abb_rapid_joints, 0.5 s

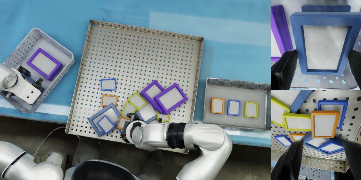R joints -98 -40 104 -33 -89 -38 24, 193 10 59, 19 40 -90, -98 5 -19, 55. L joints -78 91 -109 26 1 -32 -45, 229 369 63, 6 11 -99, -92 38 -2, 65. Camera 135 -35 966, 19 5 -98, 25 -97 0
T_ROB_R: MoveAbsJ [-98.1,-40.2,104.4,-33.4,-88.9,-37.8,23.9], vmax, fine, tool0;
T_ROB_R: g_MoveTo 54.8;
T_ROB_L: MoveAbsJ [-78.4,90.5,-108.6,25.9,0.8,-31.9,-45.1], vmax, fine, tool0;
T_ROB_L: g_MoveTo 65.5;

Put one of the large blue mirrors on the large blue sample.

T_ROB_R: MoveAbsJ [-92.4,-37.1,106.2,-31.8,-94.3,-35.1,28.9], vmax, fine, tool0;
T_ROB_R: g_MoveTo 55.0;
T_ROB_L: MoveAbsJ [-73.7,87.0,-109.4,27.5,1.4,-29.5,-39.6], vmax, fine, tool0;
T_ROB_L: g_MoveTo 51.6;
